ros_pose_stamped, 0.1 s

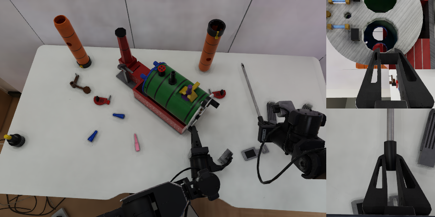R 383 -312 67, 65 13 -75, 13 -99 -5, 15. L 347 -80 74, 99 14 1, 1 -1 -100, 20. Camera 146 11 729, 39 1 -92, 4 -100 0
right_pose: {position: {x: 0.3832, y: -0.3121, z: 0.0672}, orientation: {x: -0.934, y: -0.053, z: -0.351, w: 0.049}}
right_gripper: {position: 0.0149}
left_pose: {position: {x: 0.3471, y: -0.0802, z: 0.0742}, orientation: {x: -0.534, y: 0.460, z: -0.469, w: 0.532}}
left_gripper: {position: 0.0200}

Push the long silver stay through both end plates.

right_pose: {position: {x: 0.3548, y: -0.3315, z: 0.0863}, orientation: {x: -0.934, y: -0.082, z: -0.344, w: 0.046}}
right_gripper: {position: 0.0000}
left_pose: {position: {x: 0.3469, y: -0.0804, z: 0.0742}, orientation: {x: -0.534, y: 0.460, z: -0.469, w: 0.532}}
left_gripper: {position: 0.0003}
